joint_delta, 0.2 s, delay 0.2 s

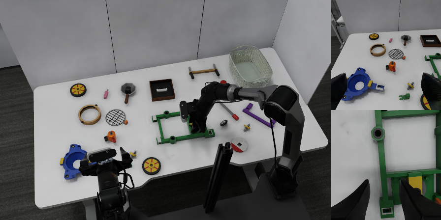R joints 41 106 -69 12 47 -53, 268 -34 90, 3 25 -97, 100 -9 0, 39. L joints 6 0 -29 1 59 4, 116 309 264, 89 4 -45, 2 -100 -6, 100. Camera -433 230 1231, 57 -12 -81, -21 -98 0

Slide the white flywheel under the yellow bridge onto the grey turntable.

R515541481506487482499
